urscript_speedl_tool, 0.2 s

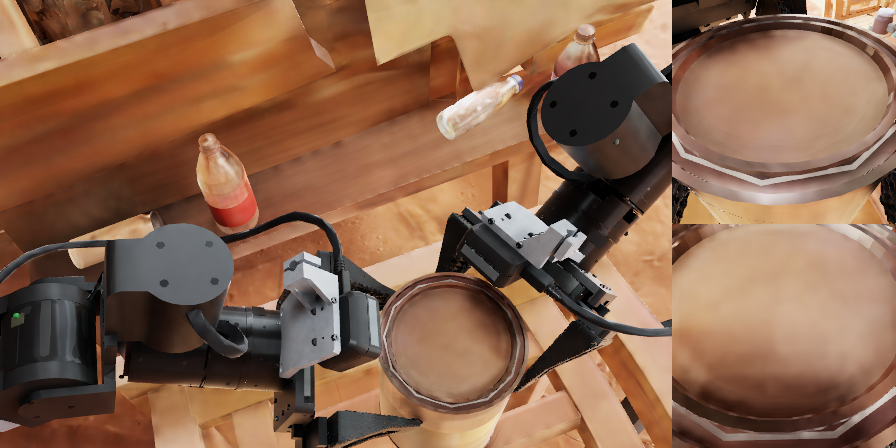R 73 478 218, -65 57 -50, -62 -3 78, 94. L 9 471 195, 93 37 4, 2 8 -100, 93. Camera 872, -7 82 56, 100 8 0

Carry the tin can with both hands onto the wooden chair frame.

speedl(in_tool([-0.063, 0.005, 0.029, 0.01, 0.03, 0.07]), a=5) # right
rq_move(29) # right
speedl(in_tool([-0.080, 0.005, 0.014, -0.04, 0.06, -0.14]), a=5) # left
rq_move(21) # left
